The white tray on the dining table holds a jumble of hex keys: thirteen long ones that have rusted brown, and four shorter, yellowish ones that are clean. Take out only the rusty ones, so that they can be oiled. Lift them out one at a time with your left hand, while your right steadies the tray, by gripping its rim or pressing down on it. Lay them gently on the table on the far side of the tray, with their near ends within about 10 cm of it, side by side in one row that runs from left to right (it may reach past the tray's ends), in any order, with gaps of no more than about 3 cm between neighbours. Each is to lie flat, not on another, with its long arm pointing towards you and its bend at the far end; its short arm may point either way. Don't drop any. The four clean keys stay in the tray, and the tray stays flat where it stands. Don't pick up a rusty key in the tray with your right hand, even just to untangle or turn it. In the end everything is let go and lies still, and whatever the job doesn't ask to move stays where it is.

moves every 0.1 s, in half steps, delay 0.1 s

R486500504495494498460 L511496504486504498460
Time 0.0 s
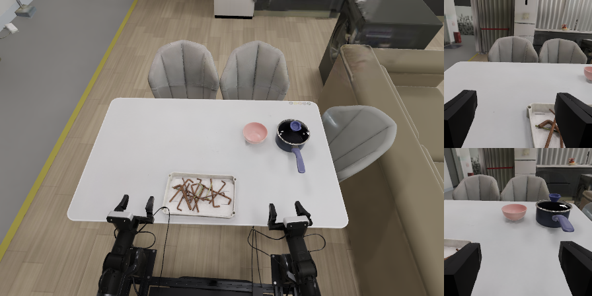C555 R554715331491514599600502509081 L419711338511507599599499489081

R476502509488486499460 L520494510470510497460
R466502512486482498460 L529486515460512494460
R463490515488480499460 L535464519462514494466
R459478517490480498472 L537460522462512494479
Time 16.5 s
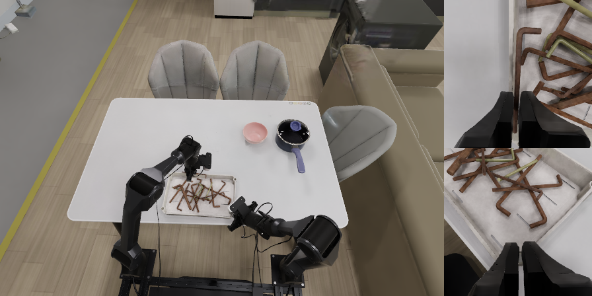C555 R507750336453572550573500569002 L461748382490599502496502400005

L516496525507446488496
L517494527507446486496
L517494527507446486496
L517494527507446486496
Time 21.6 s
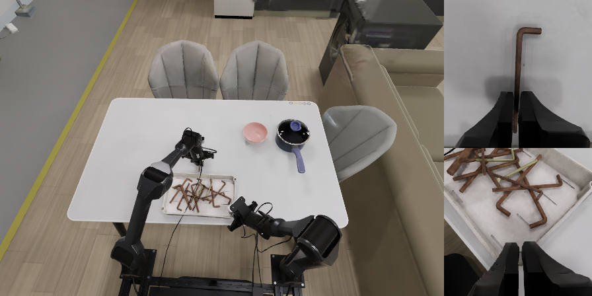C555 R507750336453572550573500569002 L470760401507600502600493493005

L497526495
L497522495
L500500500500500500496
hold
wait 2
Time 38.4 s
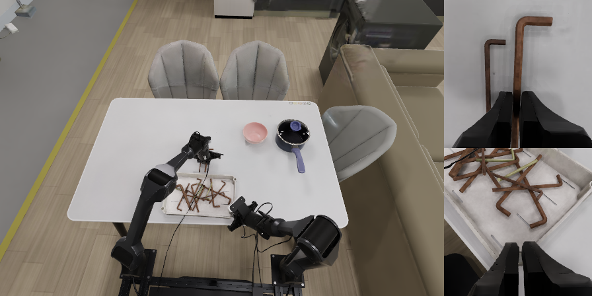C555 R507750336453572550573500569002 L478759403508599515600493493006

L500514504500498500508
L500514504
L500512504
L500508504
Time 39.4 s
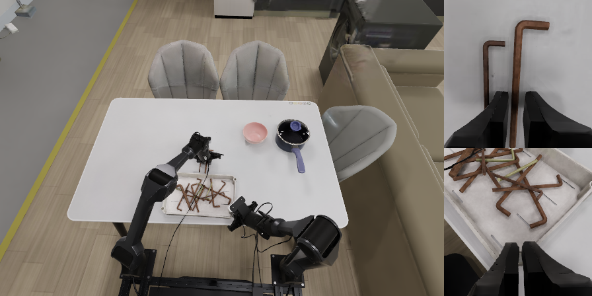C555 R507750336453572550573500569002 L478760404508599515600493493015

L496422462493482499500
L494416441491468495500
L497432427488460493500
L496454420486458493500
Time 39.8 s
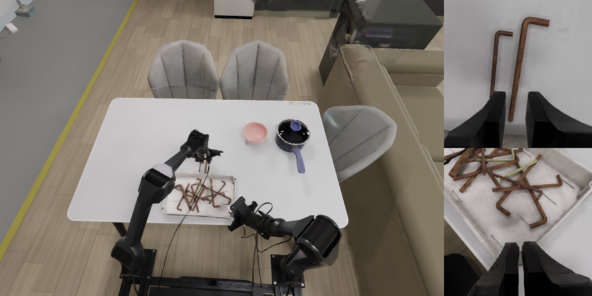C555 R507750336453572550573500569002 L477751399507599513600492506020

L494472417484456494500
L493482415485456496500
L495486418485456496500
L498488419487456495500
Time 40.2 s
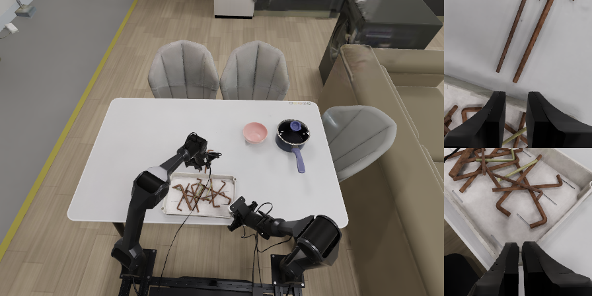C555 R507750336453572550573500569002 L476747387506599508595492531020

L498492419485454496500
L497494418485454496500
L494496417483454497500
L493498415484454499500
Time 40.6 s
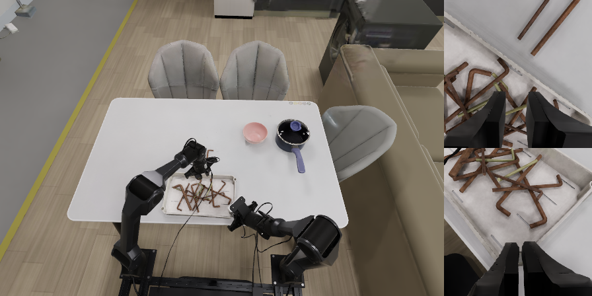C555 R507750336453572550573500569002 L475745376507600504584492554020

L492500413482454500500
L492504413483456501500
L495504436486470502500
L494508441487480501500
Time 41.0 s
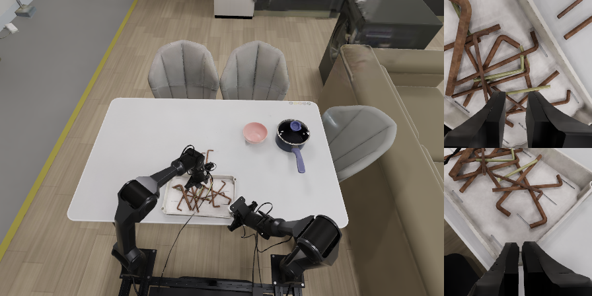C555 R507750336453572550573500569002 L475744364507600501567495574020

L492510444488486503500
L491514442488486503500
L492514446488488503500
L493512457488492503500
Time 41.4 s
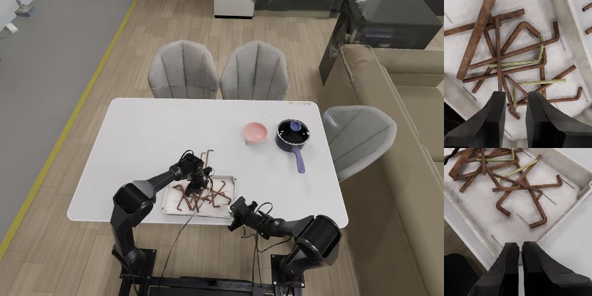C555 R507750336453572550573500569002 L474744358508600499560496580020

L493518466491496504500
L493524475491498504500
L493528477491500504500
L493530477491500504500
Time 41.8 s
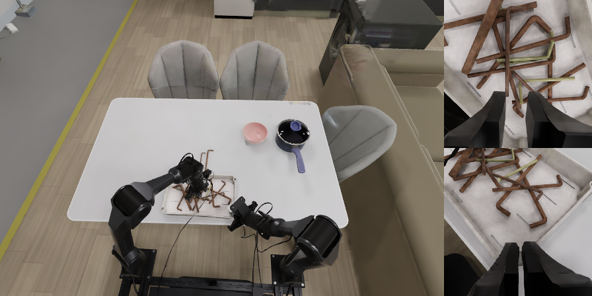C555 R507750336453572550573500569002 L474745355508600499558496581020

L493532477492500506500
L492532477490500507500
L492526479490500507500
L491524480490500507500
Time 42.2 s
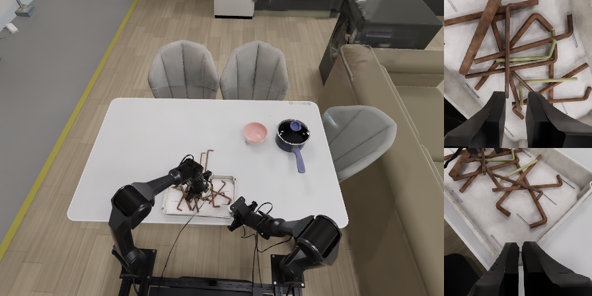C555 R507750336453572550573500569002 L475746355509600500558495581020

L490524478490500507500
L490524478490500507500
L490522478490502507500
L491520480490502507500
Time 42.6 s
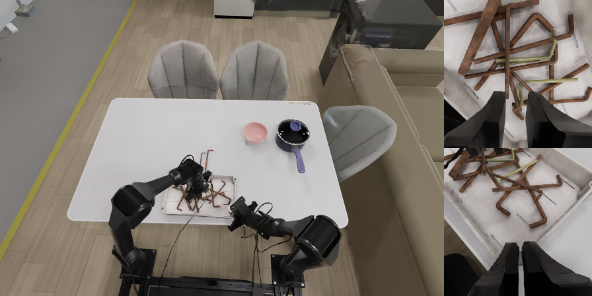C555 R507750336453572550573500569002 L475747355509600500558495581020

L492518482490500507500
L494512487493500503500
L495506489495500503500
L497502493
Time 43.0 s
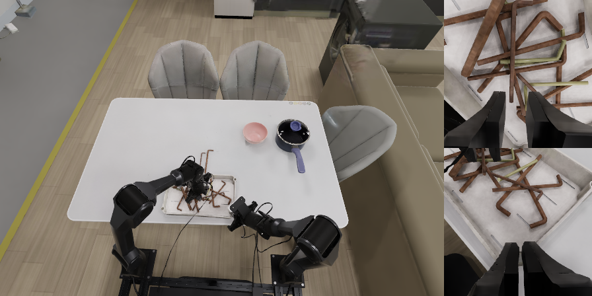C555 R507750336453572550573500569002 L474749353507600497558498581020

L496500497
hold
hold
hold
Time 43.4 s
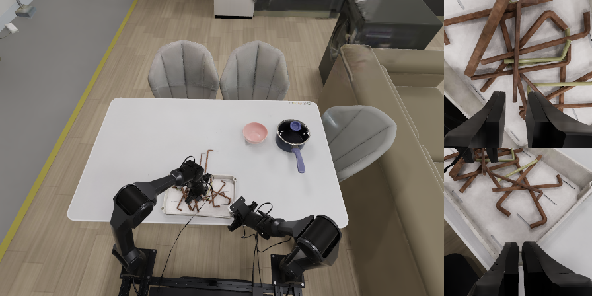C555 R507750336453572550573500569002 L474749352507600496558499582020

hold
L500508500
L499516498
L501520497
L503514501
L505512502
L505514502
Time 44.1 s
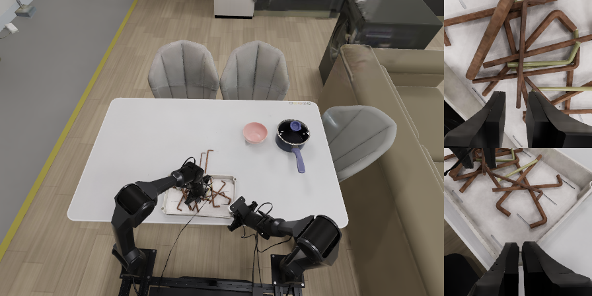C555 R507750336453572550573500569002 L473752352506600495558501582020

L507516501
L507514501
L507512501502502499500
L505508502
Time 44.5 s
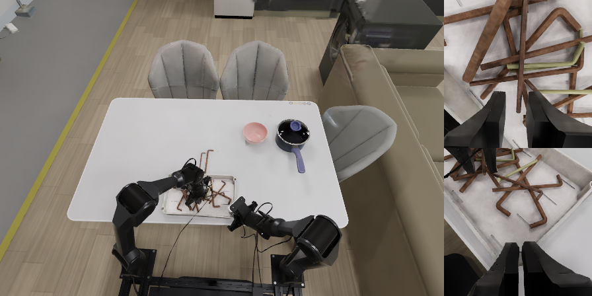C555 R507750336453572550573500569002 L473754351506600495558501582020

L504504503
L504500503
L504500503
L504500503
L504500503
hold
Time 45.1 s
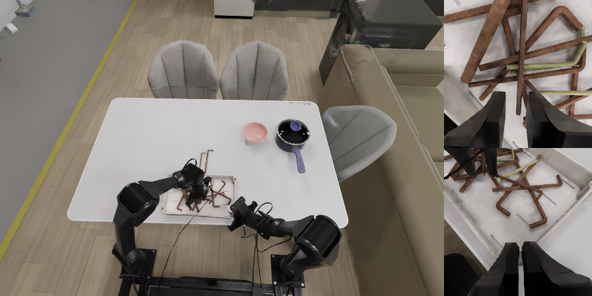C555 R507750336453572550573500569002 L473754351506600495558501582020

L503500501502500499481
L503500501500500500480
L500500500500500500493
hold
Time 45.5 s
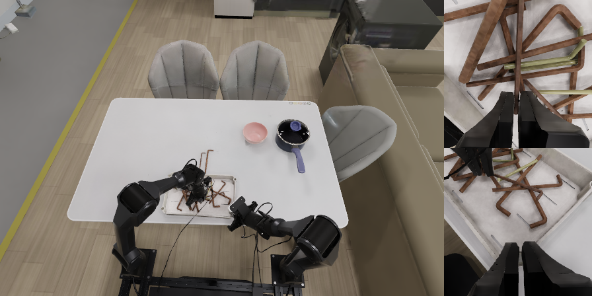C555 R507750336453572550573500569002 L474755351506600496558500581004

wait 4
L500490500
L500482500
L500468500
L501454502
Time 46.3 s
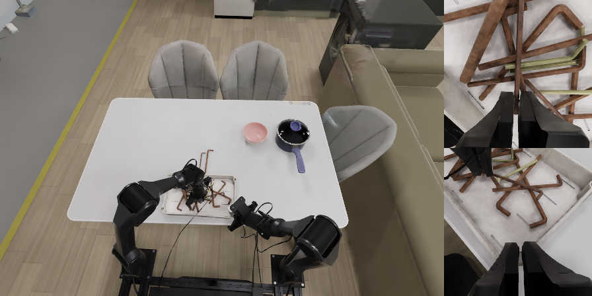C555 R507750336453572550573500569002 L473754351506600495558501581004

L502442504
L502438504
L499454503
L499472503
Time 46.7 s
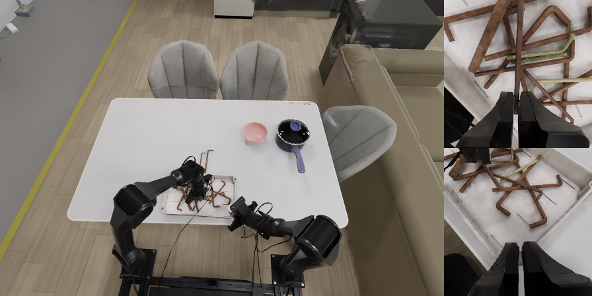C555 R507750336453572550573500569002 L474747351506600495559501581004

L499484503
L500488504
L500488504
L500488504
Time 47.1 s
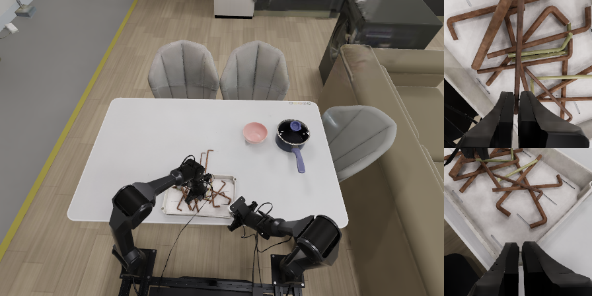C555 R507750336453572550573500569002 L474746351506600494559501581004

L499490503
L499492503
L499496503
hold
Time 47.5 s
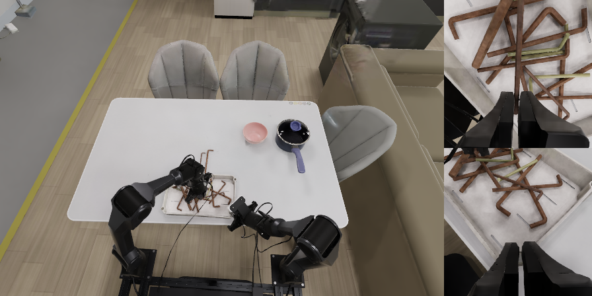C555 R507750336453572550573500569002 L474745351506600495558500581004

hold
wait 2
L507498530502510499497
L514496558504520500497
L510500550503520501497
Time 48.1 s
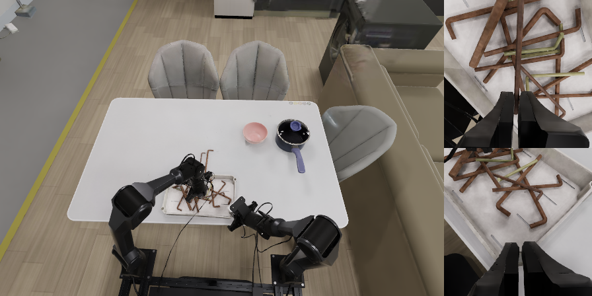C555 R507750336453572550573500569002 L475744354507600496560499580004

L507508548503528501497
L507510548503538501497
L510508555505548502497
L510508559507550501497
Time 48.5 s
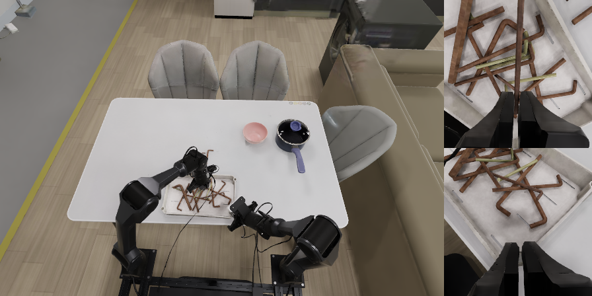C555 R507750336453572550573500569002 L478744363507600497572497570004

L510506559509550500497
L511504561509550500497
L512502563510552502497
L512500563512552501497
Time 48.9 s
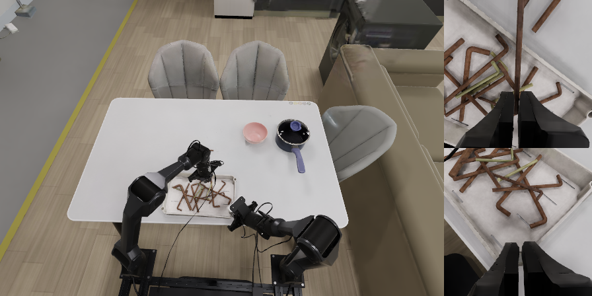C555 R507750336453572550573500569002 L480745372507600499588494548004

L513500560513550500497
L511500561514550498497
L512504563515550500497
L512508563515550500497
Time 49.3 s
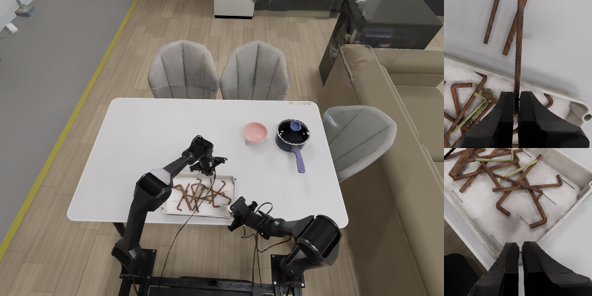C555 R507750336453572550573500569002 L482747382507600502597492522004

L512518554513542500497
L509522542509532500497
L507520534507524501497
L505514529506518499497
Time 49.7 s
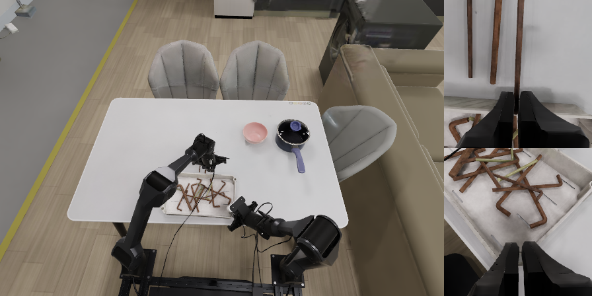C555 R507750336453572550573500569002 L484752388507600504600493500004

L505502524508512498497
L504498518505508497497
L504498514505504497497
L503498512505504497497
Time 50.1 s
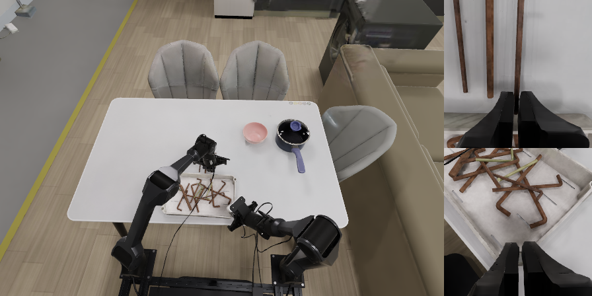C555 R507750336453572550573500569002 L484756390506600503600494495004

L503500512505502497497
L503502512
L503502512505502497497
L504494514505504497497
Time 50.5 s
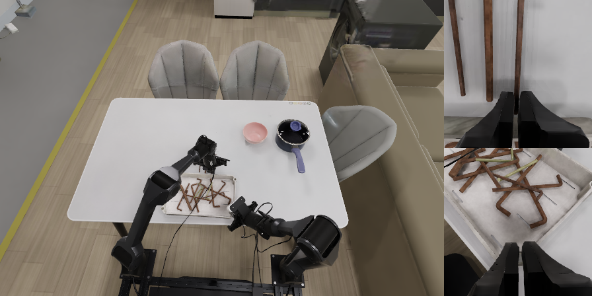C555 R507750336453572550573500569002 L484759390505600501600495495004

L504490514507502497497
L504484514507502497497
L504482514507502497497
L504482514507502497497
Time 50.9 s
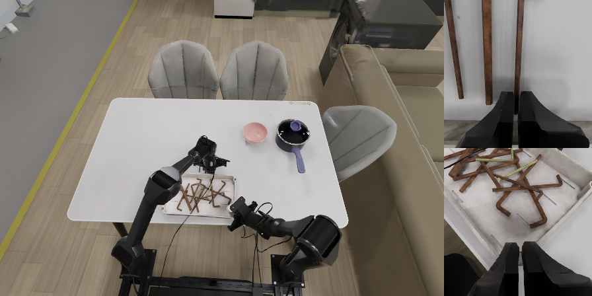C555 R507750336453572550573500569002 L484760390505600501600495494004

L504482514507502497497
L503484512506502495497
L504486509505502496497
L503486507
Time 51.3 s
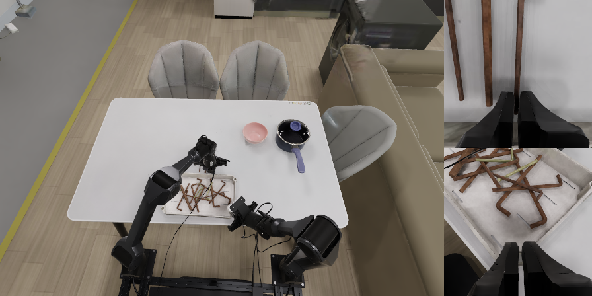C555 R507750336453572550573500569002 L484759391505600502600495493004

L504490503
L503492501
L502496499
hold
